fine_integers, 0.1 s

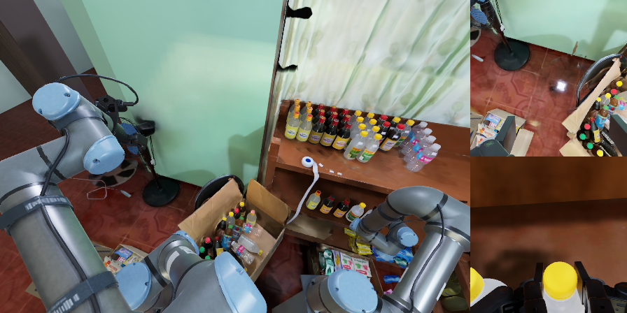R 473 -854 170, 77 -27 -57, -33 -95 0, 32. L 376 395 746, 48 0 -88, 2 -100 1, 88. Camera -109 41 1237, 68 -1 -74, 1 -100 3
47274,-85423,17018,26203,-4391,13656,3156,37575,39488,74566,30404,326,7712,8759

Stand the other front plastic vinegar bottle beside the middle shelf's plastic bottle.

47267,-85360,16826,26224,-4379,13631,3,37576,39488,74566,30404,325,7711,8760
